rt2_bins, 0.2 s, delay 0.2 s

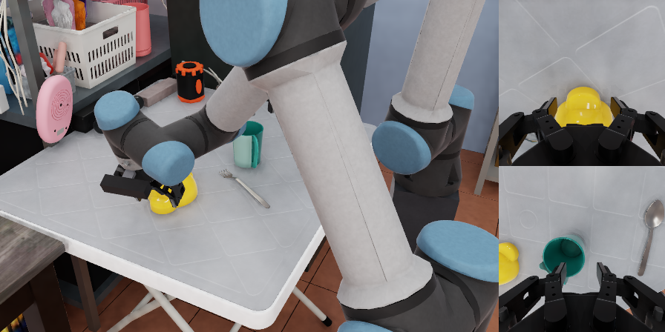R 406 -283 149, 5 5 -100, -76 -65 -7, 44. L 567 2 41, -1 -37 -93, 100 -1 -1, 77. Camera 142 813 704, 22 -81 -54, -96 -26 1

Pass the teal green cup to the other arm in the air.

0 128 128 126 128 128 128 124 128 129 130 128 128 128 26
